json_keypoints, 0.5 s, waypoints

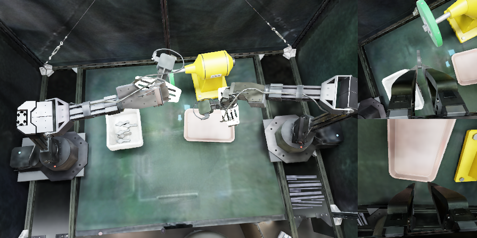R 98 -207 110, -1 -2 -100, 99 11 -1, 24. L 177 56 253, 55 4 -84, -28 -93 -23, 8. Camera -221 -6 1044, 32 -1 -95, -7 -100 -1
{"right": {"points": [99.7, -205.1, 230.2, 76.4, -209.5, 110.6, 120.0, -204.9, 109.9]}, "left": {"points": [111.2, 50.7, 353.2, 173.1, 43.1, 249.8, 180.9, 68.9, 256.2]}}

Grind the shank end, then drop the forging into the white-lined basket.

{"right": {"points": [99.7, -205.1, 230.2, 75.9, -209.6, 110.6, 120.4, -205.0, 109.9]}, "left": {"points": [102.5, 212.8, 296.5, 119.7, 183.5, 181.0, 120.5, 203.2, 177.8]}}
